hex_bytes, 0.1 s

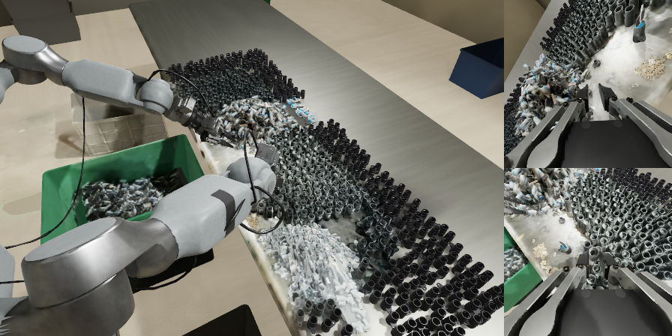R 58 687 611, 23 76 61, 94 0 -35, 21. L -70 706 801, 70 71 11, -32 44 -84, 19. Camera 765, 0 72 70, 100 0 0

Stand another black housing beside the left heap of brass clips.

8067FD800800800800FFF7AC7DF8187CF80A7A9D34
